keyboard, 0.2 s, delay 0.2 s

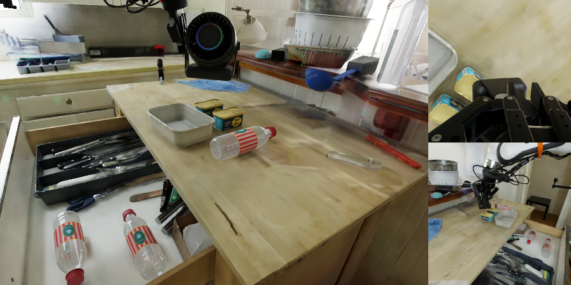R -95 101 814, 14 96 22, 14 -24 96, 24. Camera 312, 2 47 88, 100 -4 0

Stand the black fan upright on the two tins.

> d12 f6 s4 e8 x24
